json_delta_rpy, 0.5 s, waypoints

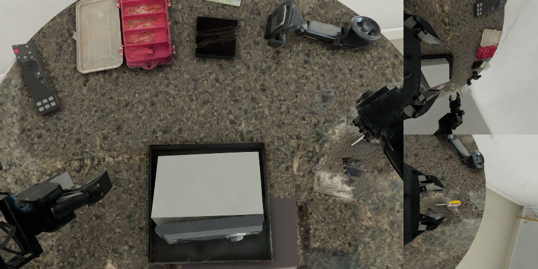R 433 -326 90, 23 -25 -94, -86 -50 -7, 61. L 338 169 161, 60 -64 -48, -21 -70 68, 107. Camera 150 6 910, 31 -1 -95, -4 -100 0

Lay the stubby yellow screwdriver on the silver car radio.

{"right": {"position": {"x": 6.2, "y": -6.9, "z": -2.1}, "rotation": {"roll": -1.1, "pitch": 1.5, "yaw": -2.8}, "grip": 0.56}, "left": {"position": {"x": 1.7, "y": 4.4, "z": 0.8}, "rotation": {"roll": 0.3, "pitch": -0.1, "yaw": 0.1}}}
